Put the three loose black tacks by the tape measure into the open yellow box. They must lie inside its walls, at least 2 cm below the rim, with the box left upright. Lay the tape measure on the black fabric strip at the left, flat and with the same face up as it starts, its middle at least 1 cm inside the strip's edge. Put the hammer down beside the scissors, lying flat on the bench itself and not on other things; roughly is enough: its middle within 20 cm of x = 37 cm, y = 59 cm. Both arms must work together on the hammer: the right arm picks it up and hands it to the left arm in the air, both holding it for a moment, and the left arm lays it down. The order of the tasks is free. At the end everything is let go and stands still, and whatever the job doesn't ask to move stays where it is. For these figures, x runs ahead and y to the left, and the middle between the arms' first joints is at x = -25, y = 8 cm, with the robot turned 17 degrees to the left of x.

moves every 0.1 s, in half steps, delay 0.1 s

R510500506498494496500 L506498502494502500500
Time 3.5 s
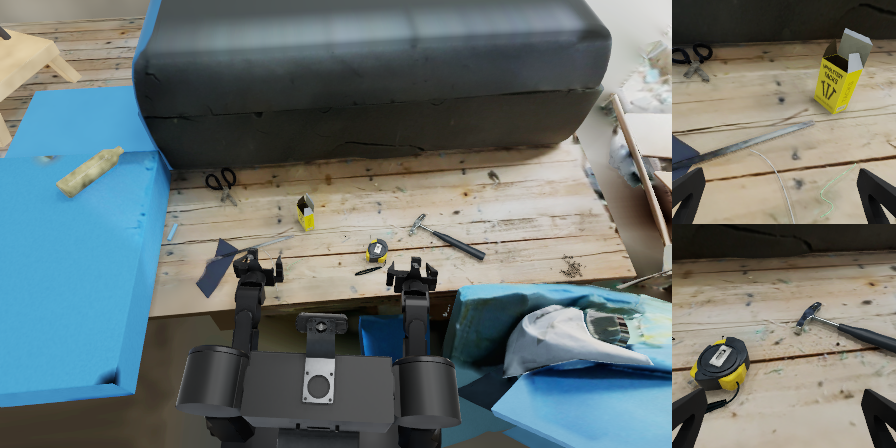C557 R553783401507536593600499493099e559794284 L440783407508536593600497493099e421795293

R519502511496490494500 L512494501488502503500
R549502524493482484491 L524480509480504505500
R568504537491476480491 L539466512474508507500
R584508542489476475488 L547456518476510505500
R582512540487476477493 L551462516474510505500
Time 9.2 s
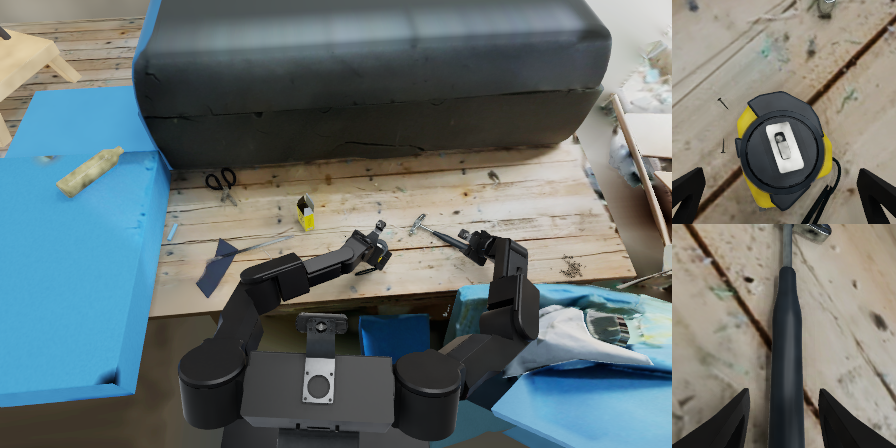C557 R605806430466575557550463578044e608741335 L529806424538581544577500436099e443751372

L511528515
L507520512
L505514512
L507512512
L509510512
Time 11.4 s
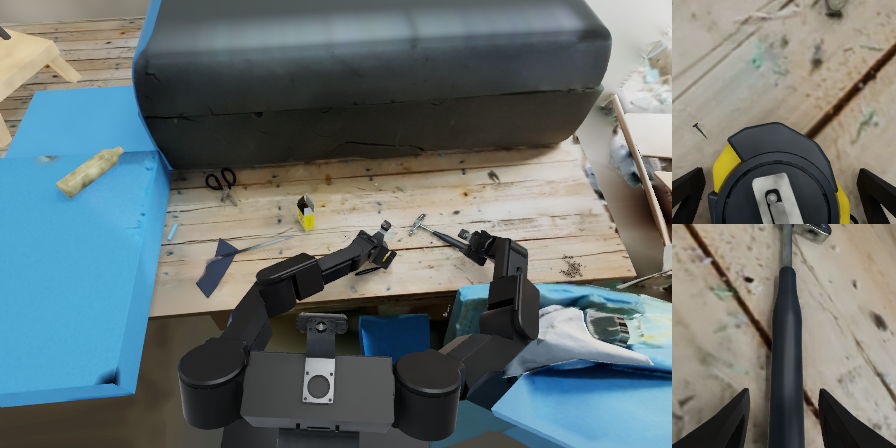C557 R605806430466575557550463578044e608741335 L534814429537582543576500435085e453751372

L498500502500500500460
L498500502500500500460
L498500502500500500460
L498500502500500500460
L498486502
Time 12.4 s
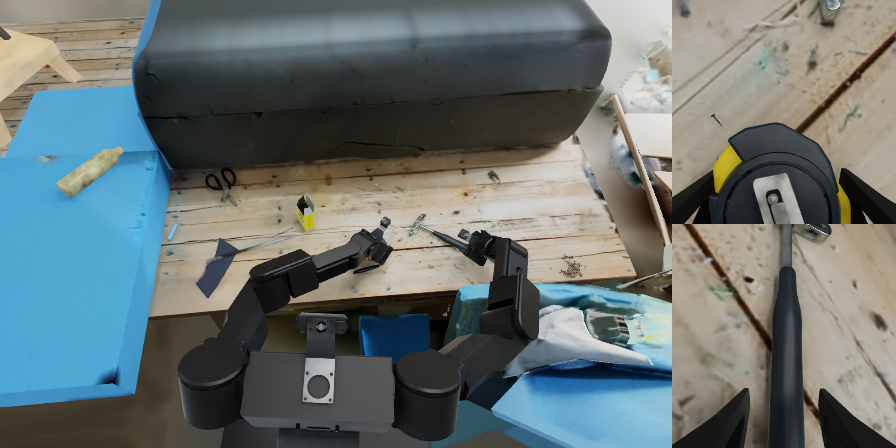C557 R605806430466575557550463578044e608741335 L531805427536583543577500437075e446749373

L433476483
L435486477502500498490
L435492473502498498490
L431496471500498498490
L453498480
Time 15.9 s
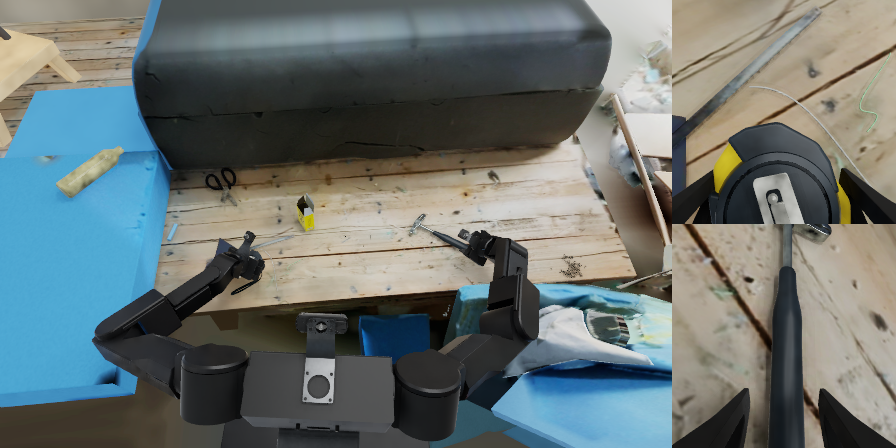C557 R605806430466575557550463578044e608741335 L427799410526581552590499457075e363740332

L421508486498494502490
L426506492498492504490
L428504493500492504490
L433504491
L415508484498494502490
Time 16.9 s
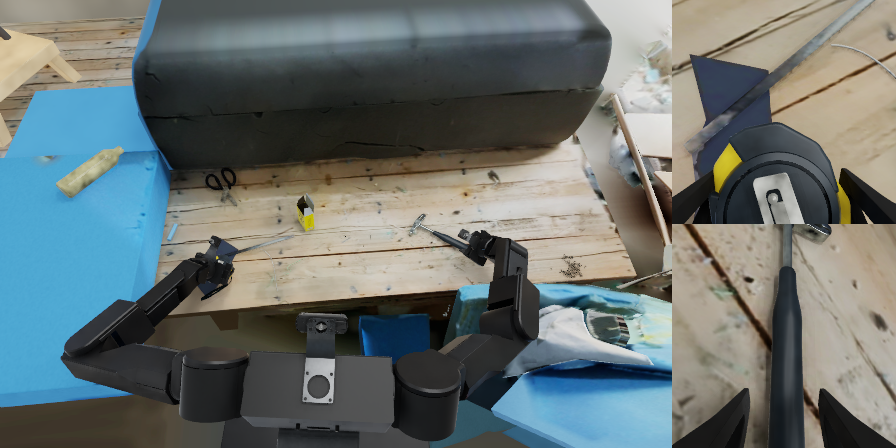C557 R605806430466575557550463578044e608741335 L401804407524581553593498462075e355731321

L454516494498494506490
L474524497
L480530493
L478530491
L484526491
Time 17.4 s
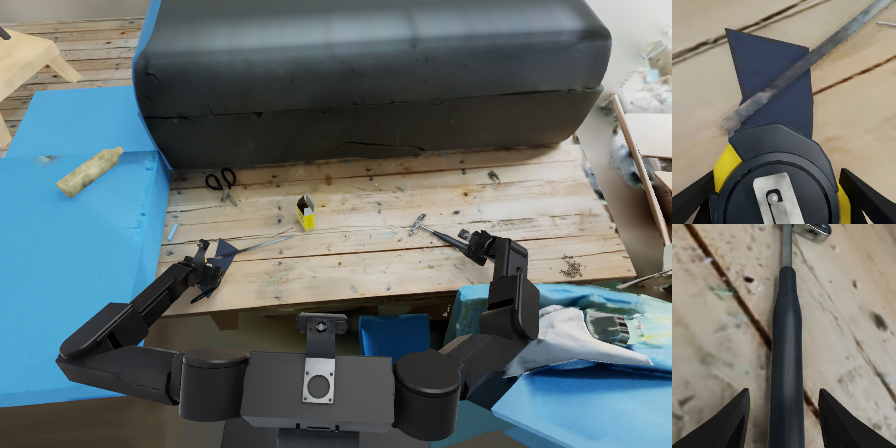C557 R605806430466575557550463578044e608741335 L392807407520582554594500466075e354730320

L492522492
L498522492
L502524492
L502526490
L502524492
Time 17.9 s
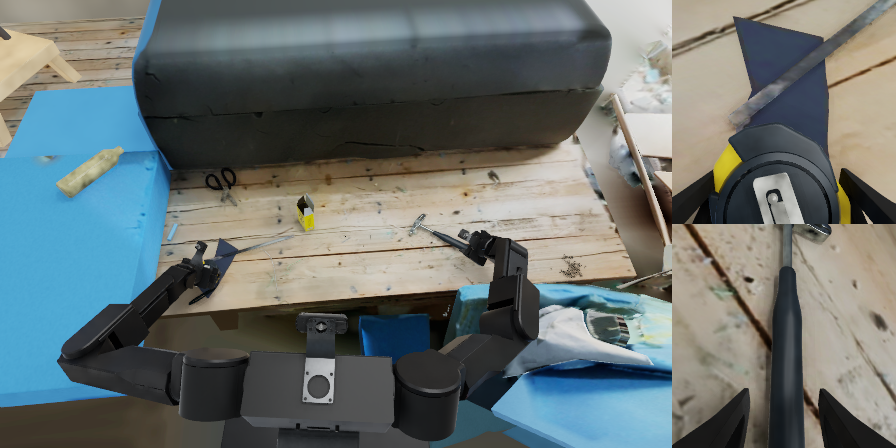C557 R605806430466575557550463578044e608741335 L391810407520581555594500466075e354731320

L500516492
L502510492
L502508492
L504508492
L504508492
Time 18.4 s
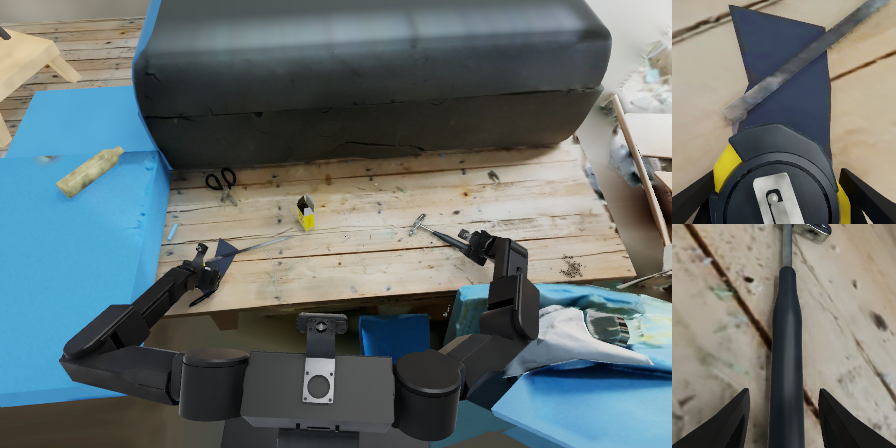C557 R605806430466575557550463578044e608741335 L391812407520582554594500466075e355732320

L504506494
hold
hold
R498506504 L502502498500500498525
R494510508 L502502500500500498525
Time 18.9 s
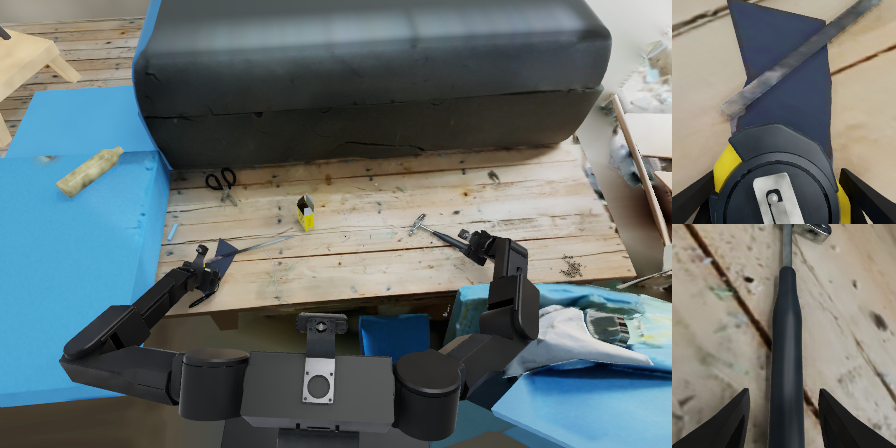C557 R605806430466575557550463578044e607741336 L391813406520582554594500465076e355732320

R491518512500502500500 L500500500500498500523
R491522516 L502500500500498500505
R497526512 L502492496
R502526510 L502484494
R508526506 L495464486
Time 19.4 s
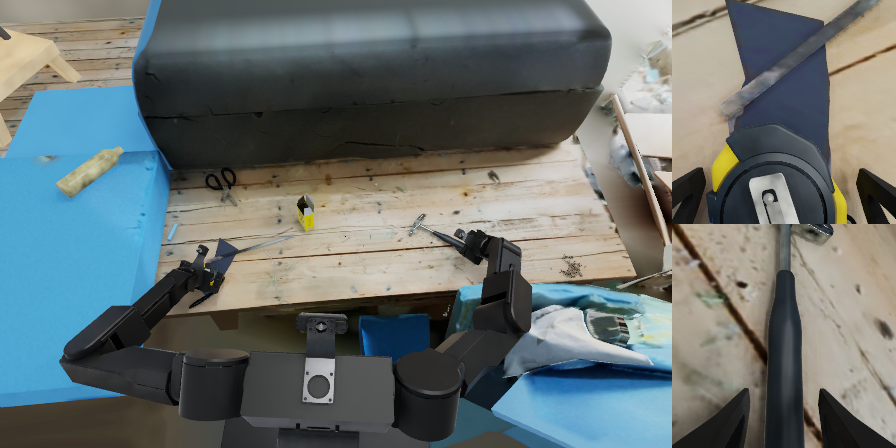C557 R603810434466574558550462578044e604741341 L392812406521582554594499465098e354732319

R508524504 L491454484
R506518500 L481458487
R504512500 L484466491
R504508500 L491472488
R504508502 L489472488
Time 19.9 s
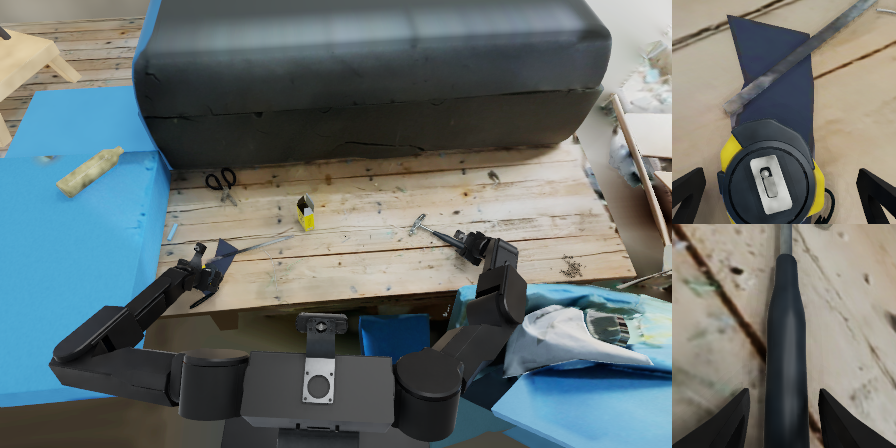C557 R605814434466574558551463578044e601740345 L392805403522582553594499465098e352727317

R500506502 L486474491
R500506502 L486478493
R498506500 L488484493
R500506500 L488484495
R498506498 L488482493
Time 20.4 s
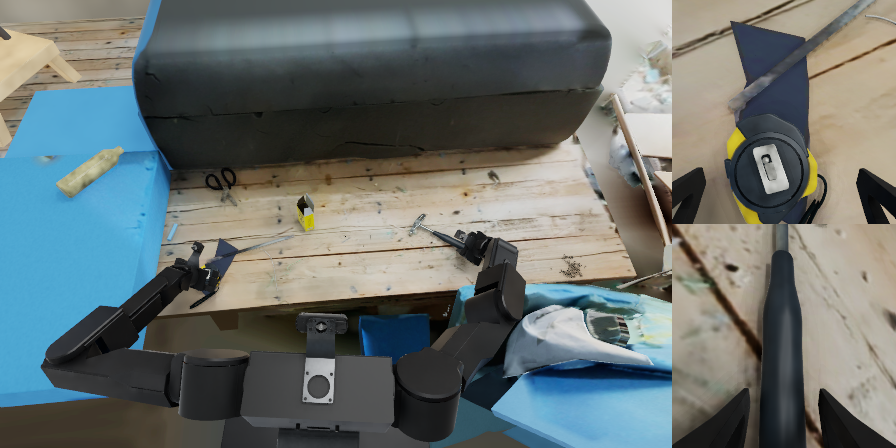C557 R605814435466574558551463578044e600740346 L391801402521582554594499465098e351724315

R498506498 L488480493
R498506498 L486484495
R498504500 L488492497
R498504500 L490496496
R498506498 L490496496
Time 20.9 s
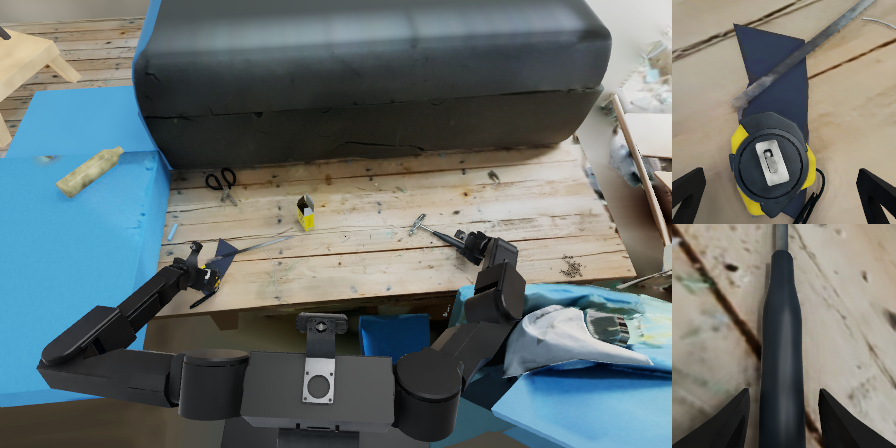C557 R605814435466574558551463578044e600739347 L391799401521582554594499465098e351722315

R498504500 L490494496
R498504500 L490494498
R498504500 L492496498
R496504498 L496498500
R496504498
hold
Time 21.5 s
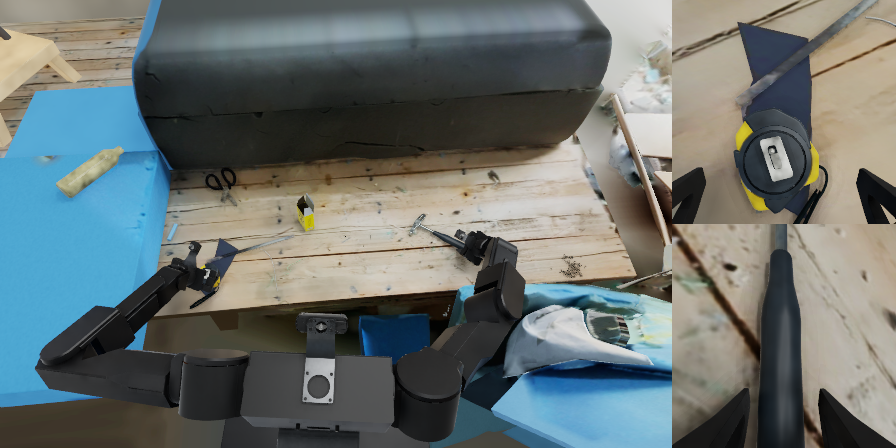C557 R605814435466574558551463578044e599739347 L390799401520582554594499465098e350722314

hold
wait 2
R498504500500502500460 L502480500
R498504500500502500460 L504462502500502500500
R496502498500500502471 L514440507504508500500
R498502496500500502472 L527426517506512498500
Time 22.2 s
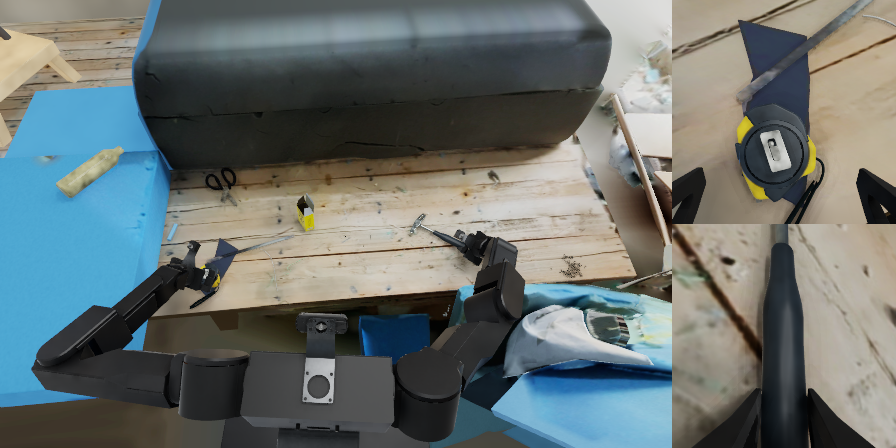C557 R606815435468575557551462578029e599739347 L390794400521583552593499464098e350719313

R498502496500500502472 L535424518506514498500
R500502496500500502472 L547438522506520498489
R502502496 L559450521506526498489
R502502496 L561458525506524496494
R502492494 L571466527506526496493
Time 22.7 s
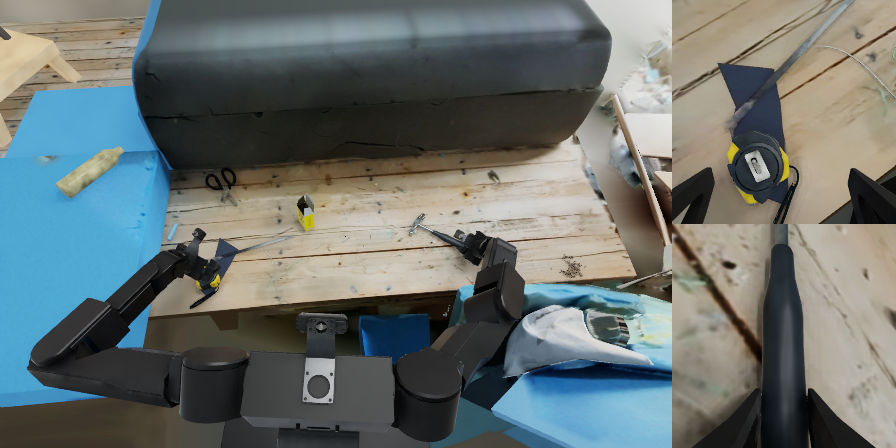C557 R605815435467575558551462577029e600740345 L399781402530582549586499449087e350717315

R500482490 L581472528506528496493
R496478492 L571476529506524496495
R496454490 L569478529506524496493
R490432492504498498490 L565480527504526498493
R490422496510494496490 L565478529504524496500
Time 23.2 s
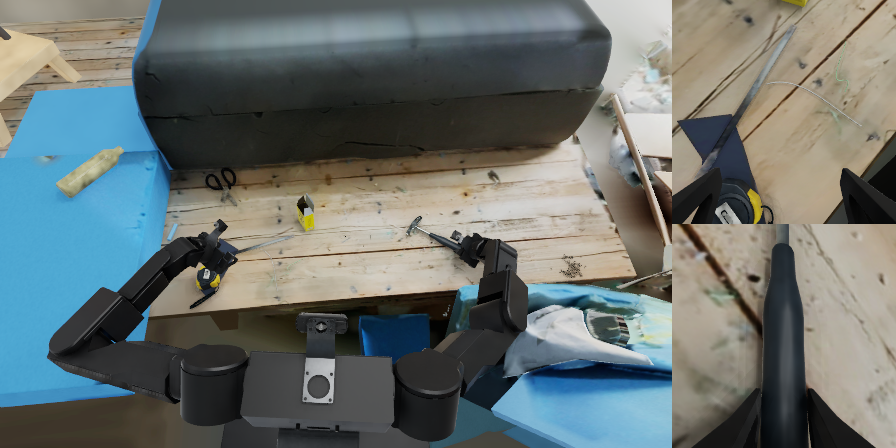C557 R601813431466577554552467579029e603743340 L415775406542580543573498432075e353723322

R474412509512492497490 L570478531504524496493e528538549
R457404514512490499490 L569480529504526496493e533538552
R451410514512488499490 L574476532506524494500
R449420512512488499490 L570470535506522496494
R450428510510488500490 L570472531504524498494
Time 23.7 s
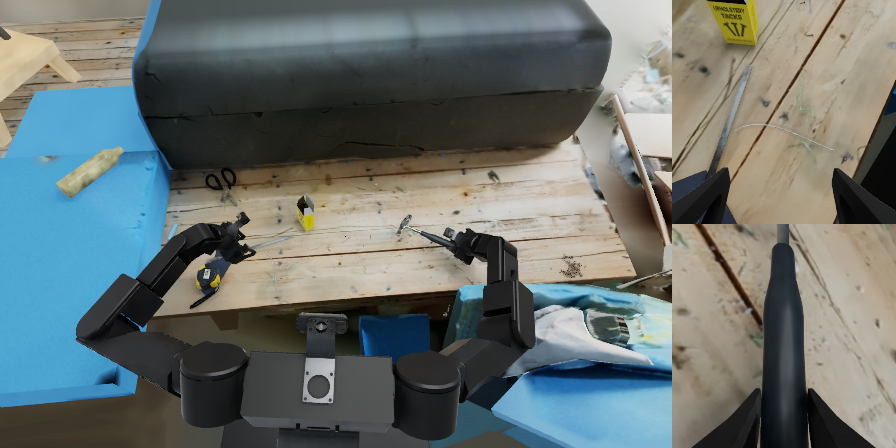C557 R591801428463577552546467583029e607746332 L431770410553578533555497417065e359730333

R445428513510486500490 L574476530504524498500
R463444514508490500490 L553486521502516496500
R455444518510490502490 L551486522500514496495
R443442515508490500490 L557484521500520498495
R421434518510484502490 L578472530504524496500
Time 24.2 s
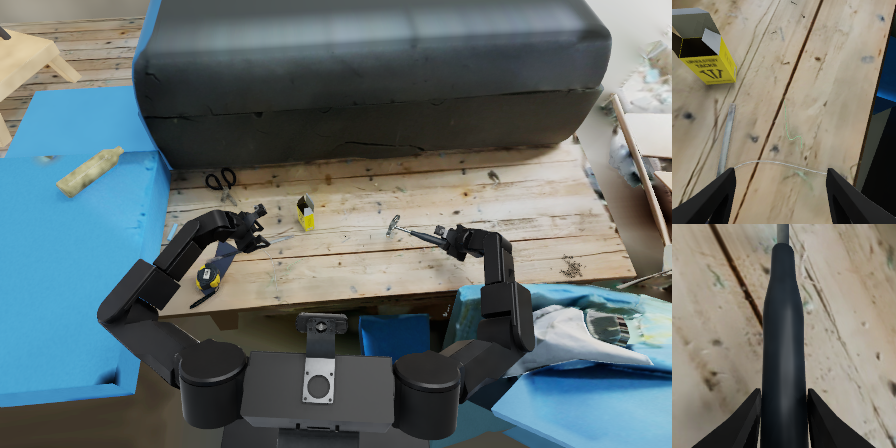C557 R580793426460578547537467587029e607748331 L445765414560577523538498407055e367732345

R439444519510486504490 L561480523502516498500
R447450519508490502490 L553484521500514498500
R443442519508490500490 L559484521500518498500
R421430520512484503490 L572474531502520498500
R437438523512488503490e495482524 L563480519502516498500
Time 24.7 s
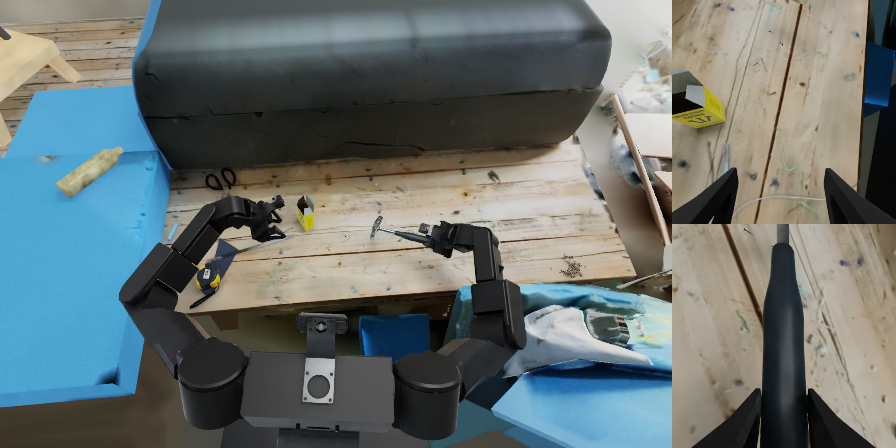C557 R567789425455578543529468590029e604750334 L458761418564575515524499403055e376732355

R445442521512490501490e497476524 L553492519502512498495
R445448513508486498490 L555502517502514500495
R434446509508484500490 L565500525500514500500
R451448516508490500490 L561496515502512500500e554508535
R435450517510488502490 L539502512e537510520
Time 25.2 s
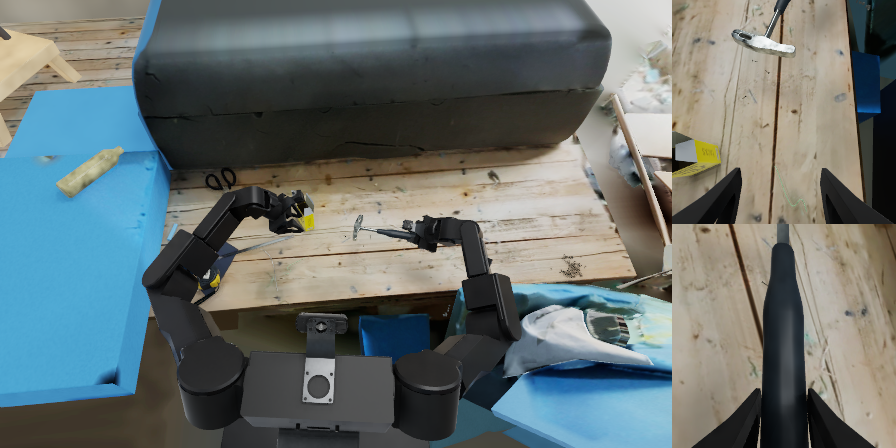C557 R551782425449577539519466592029e601748339 L474760421567574506509499400051e387732365

R433452513508486502490 L527510511500502498500
R418448512508482502490e484474539 L524520509
R439452515508488502490e492470532 L522518507
R445454513508488500490 L522510499
R438460511506488500490 L512508499
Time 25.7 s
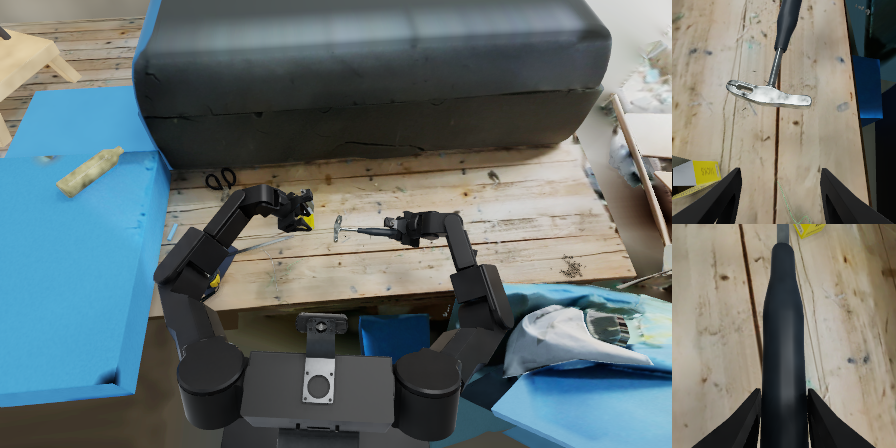C557 R538778425446577534510466594029e596747345 L477761423567574506509500400051e392734367

R414456510508482502490 L508506500
R433456513508486504490 L508506500
R444460511508488502490e483476531 L508506500
R453462512506490500490e487470531 L508506500
R453460512508490500490 L506504500
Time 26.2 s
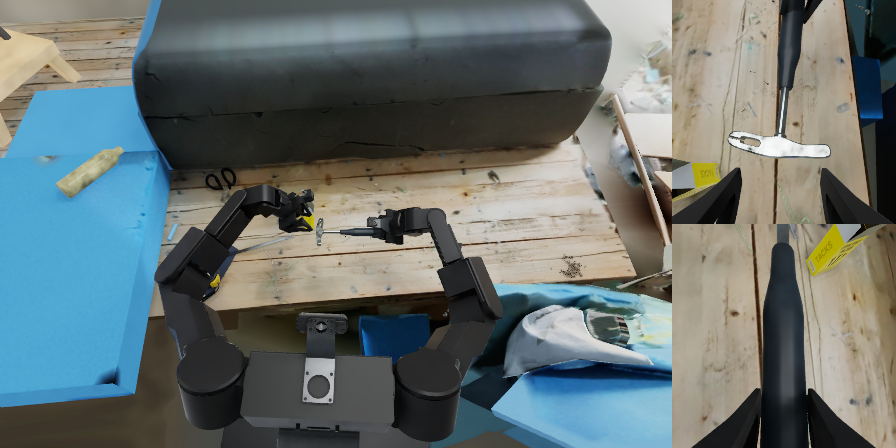C557 R524776424442576528501466594029e592746350 L477761423567574506508500400051e392734367

R453462512508492502490
R458468510506492502490
R473468511506494502490
R477466515506496502490
R481468515506498500490e497472518
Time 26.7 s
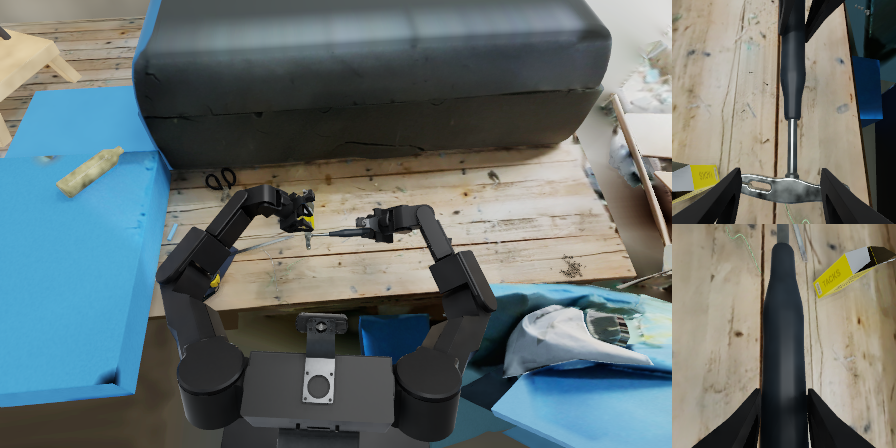C557 R516774424440576525494465594029e588744354 L478761423567574505508500400051e393734368

R479470515506498502490e497470518
R485472513506496500490
R489474515506498500490
R485472517506498500490
R485470517506498500490
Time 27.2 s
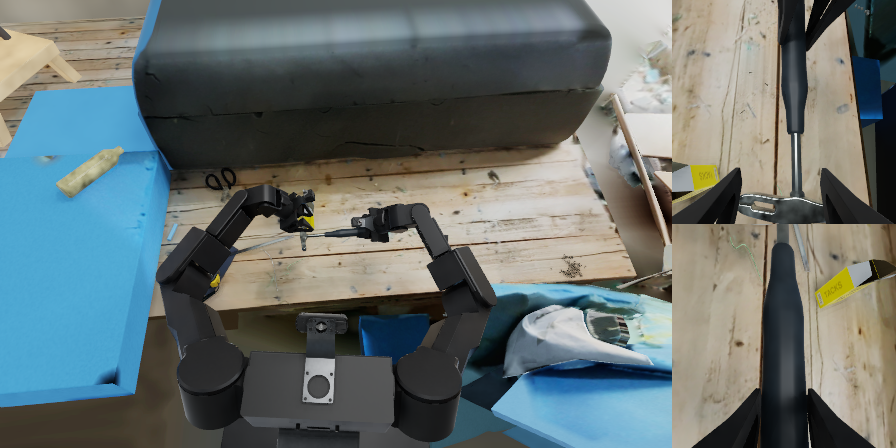C557 R512774423439576523492466594029e587742356 L478761423567574505508500400051e393734368

R491472514
R499474516506502500490
R501476516506502500490
R501476516
R501476516
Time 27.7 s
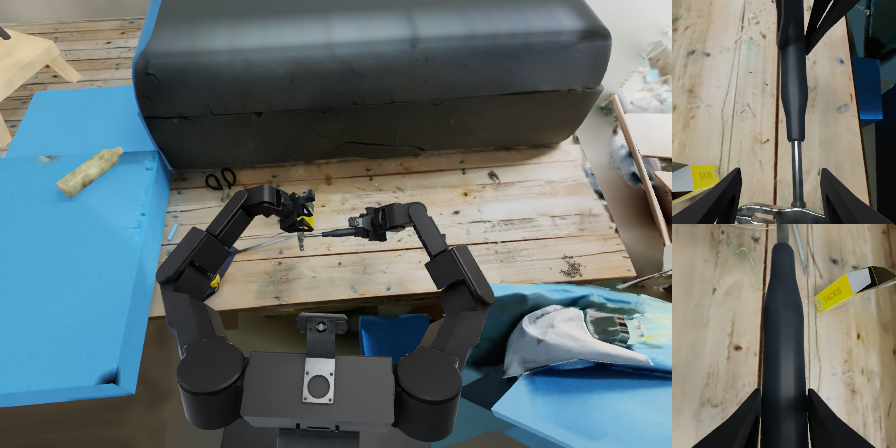C557 R511773423439576523491465593029e586742357 L478761423567574505508500400051e393734368

R501480512
R500488508
R500496502
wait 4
L506506500
L512514497
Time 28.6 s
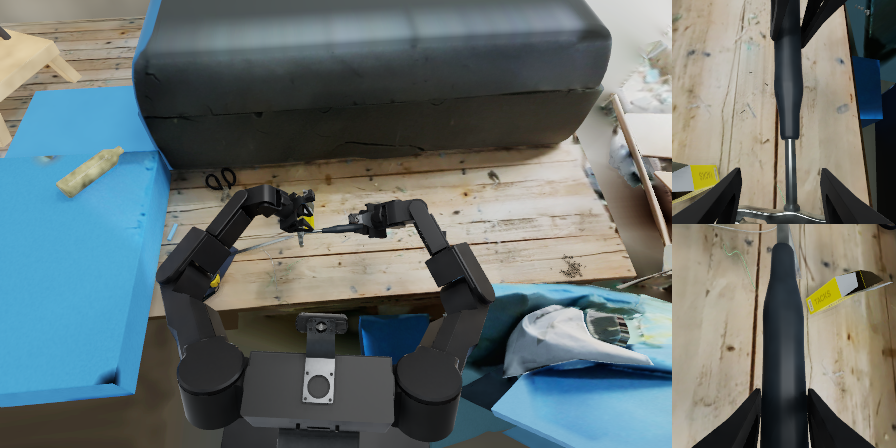C557 R511770425439575524491463593029e586741358 L478762423567574506509500400051e393735368

L522524493
L528532491
L520522491
L518516493
L514516499
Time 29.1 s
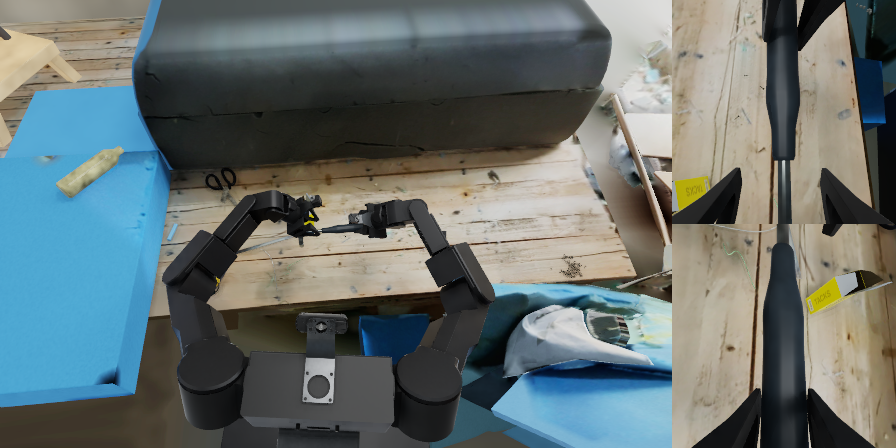C557 R511770425439575524492463593029e586741358 L482766422567574506508500400051e396737368

L514516497
L514518497
L510516500
L510516500
L510514498
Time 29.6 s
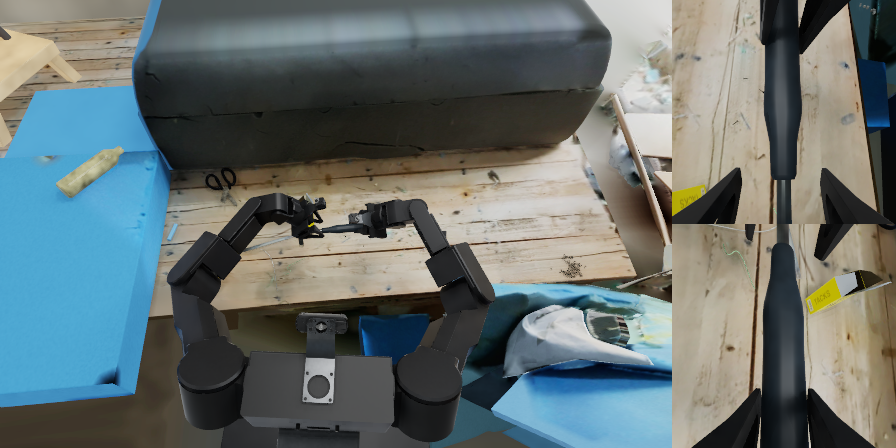C557 R511770425439575524492463593029e586741358 L486770422568573506508500400051e398739369

L508514500
L508516500
L506514498
L504510496
L500506498
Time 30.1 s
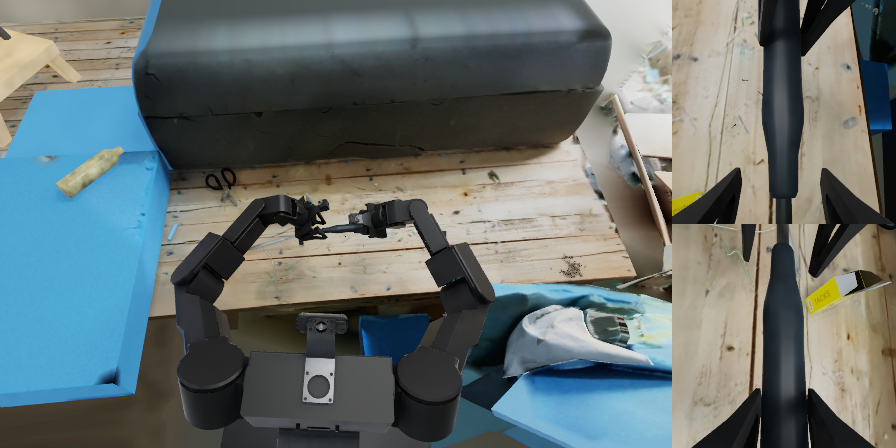C557 R511770425439575525492463593029e586741358 L488772422568573506509500400051e400740369

L500504498
hold
L500504498500502502460
L500502498502502502460
L500500500500500500464
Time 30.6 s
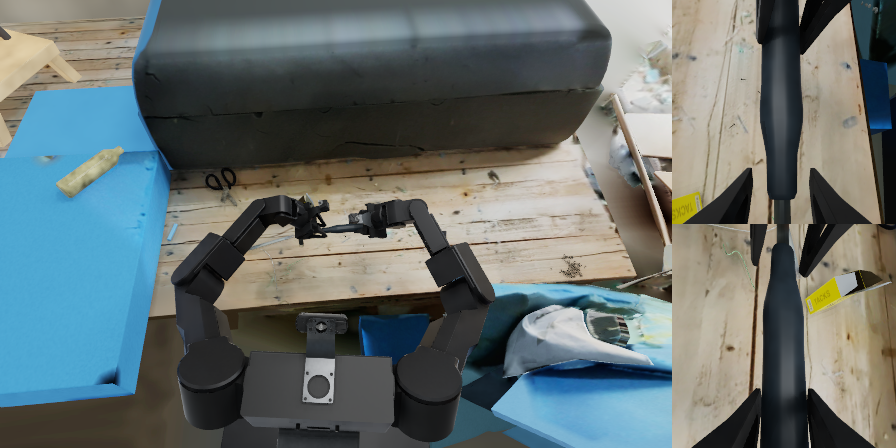C557 R511770425439575525492463593029e586741358 L488772422567574506508500400019e400740369

L500498500500500500481
L500498500500500500481
L500498500500500500481
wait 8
R500500500500500500532
R500500500500500500532
R500500500500500500528
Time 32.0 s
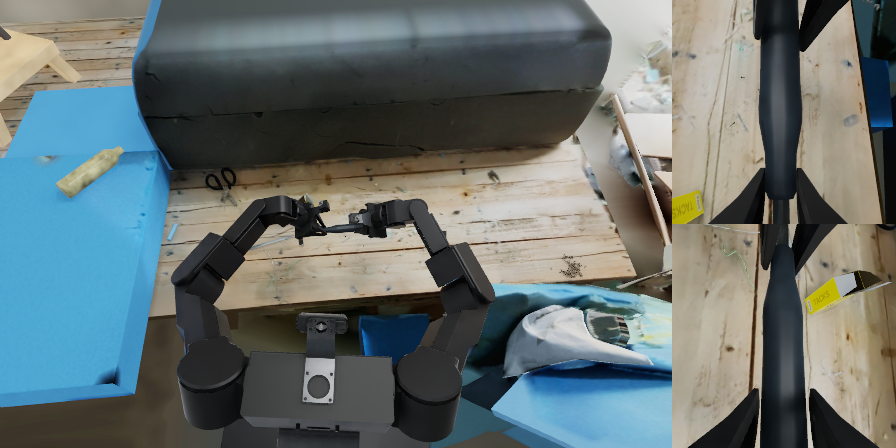C557 R511769425439575525492463592041e586741358 L487773422566575505508500400019e400740369

R500508498498500500508 L502494502
R500510496 L502492502
R500510496 L500492502
R500508498 L500494502
R510494494 L502496502
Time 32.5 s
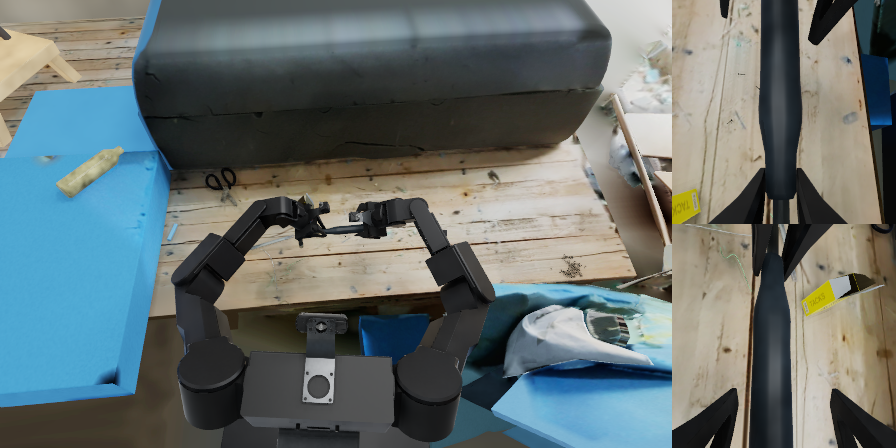C557 R511768426438574525492462592059e587740357 L487774422566575505508499400019e400741369

R521480489 L500496500
R541462486498504498500
R563452487500508496500
R558458493504506496500
R546480496498512496493 L490498506502494500490
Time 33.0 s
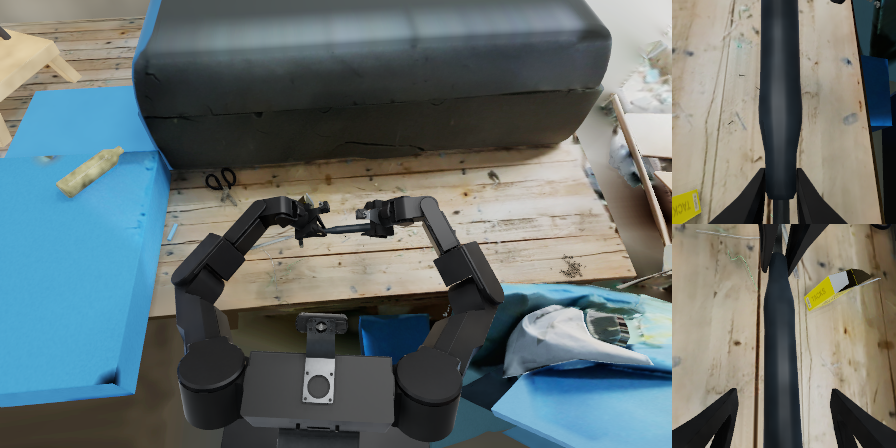C557 R519761423439575526495464593059e591737355 L487774422566575505508499400019e399741368

R540498494490518496493 L481498515502488500490
R536518502490520494490 L463500524500476500490
R531528513490524494494 L442508535498464500490
R507542518486526497492 L426512538498462502490
R495556520482528497495 L428510538500462502490
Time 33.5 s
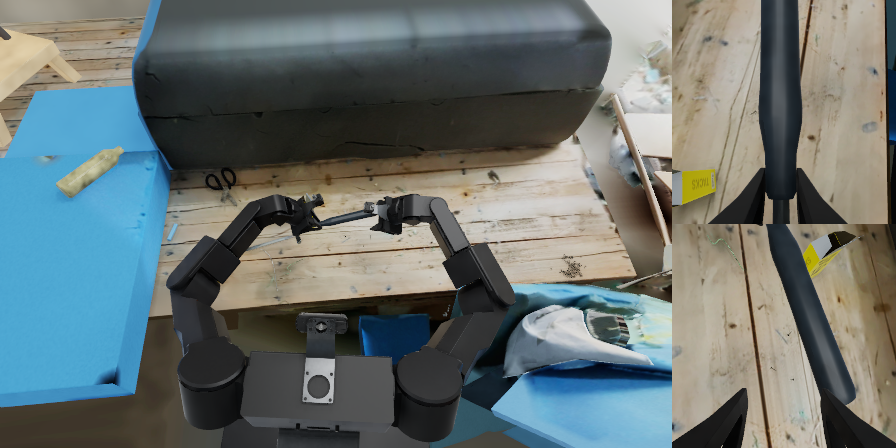C557 R524763426447579531514472595044e594736354 L479773429564574520531499405019e396742366

R481566525480530497494 L436506535500462500490
R465566530480530499500 L438502535500462498490
R459564532480530499495 L436504535500464502490
R464564534480530497500 L436506535500464502490
R477546521486518497500 L457504520500478502490e491516484
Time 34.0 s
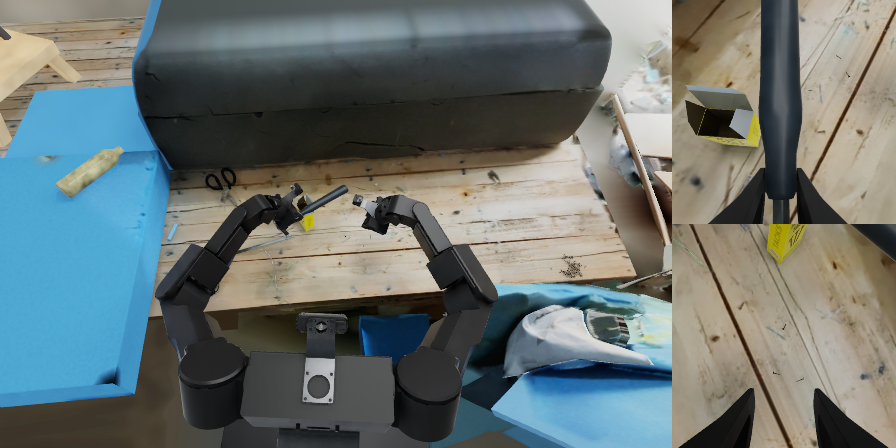C557 R517777435457584532540486591036e585741358 L464773440553574541562499422019e390745361

R479546523486520497500 L459506520500478500490e493516486
R480552533484528495500 L453508530500470498490
R475546525488520497500 L463510522500478500490
R467546522488516499495 L459508522500478502490
R477554531486524497495 L447510531500470502490
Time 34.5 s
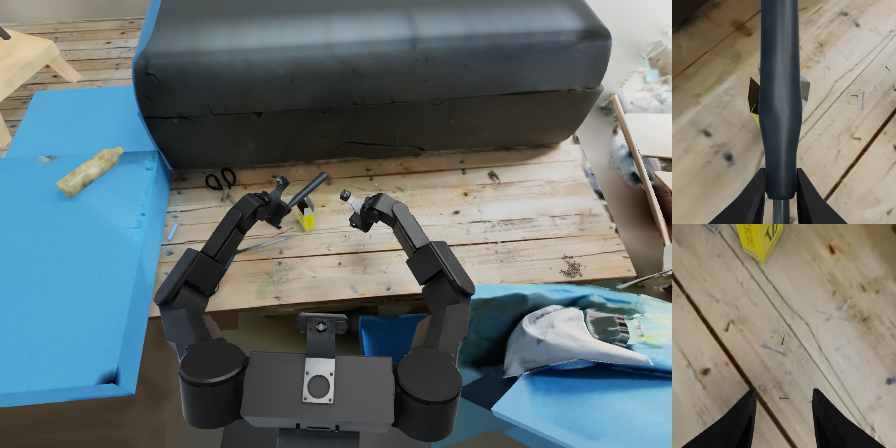C557 R511785440463588530553494584035e574744363 L456773445545574550575499434019e389747359

R481552527486522497500 L453510524498474500490
R477554519490514496500 L451514524498476500490
R485560523494514496500 L447518531498472502490
R493562518492514496500 L449518528498474502490
R494566506494508496500 L447526531498474500490
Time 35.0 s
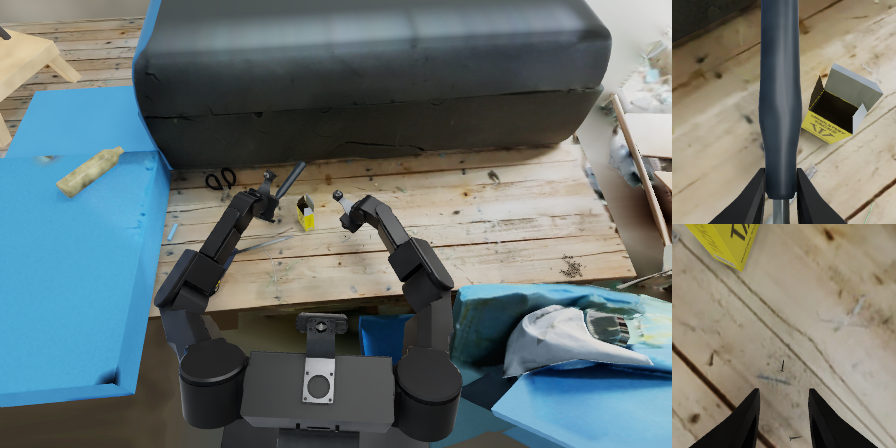C557 R504800446468591527566501575031e561745368 L443775453530574560590500456019e389748358

R498568504498506496500 L444532535500470500490
R504564500496504496500 L451534530498474500490
R504548498496502496500 L459548524496480500490
R506536498 L461556528496480502490
R506530498 L455564528496478502490
